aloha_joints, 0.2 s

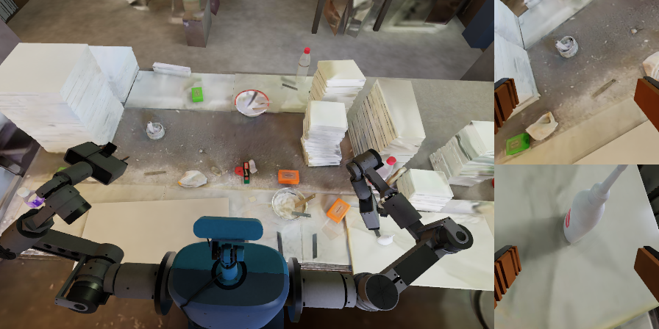R joints 19 34 -88 76 133 124, 257 -546 103, -40 -51 -76, -92 25 31, 68. L joints -78 23 -116 -102 101 -18, 370 403 371, 77 0 -64, -35 -84 -41, 68. Camera -103 -46 1084, 53 2 -85, 4 -100 1
[-1.358, 0.402, -2.026, -1.788, 1.757, -0.312, 1.00, 0.325, 0.601, -1.528, 1.328, 2.324, 2.158, 1.00]

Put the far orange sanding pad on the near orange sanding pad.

[-1.358, 0.402, -2.026, -1.788, 1.757, -0.312, 1.00, 0.360, 0.589, -1.476, 1.389, 2.305, 1.992, 1.00]
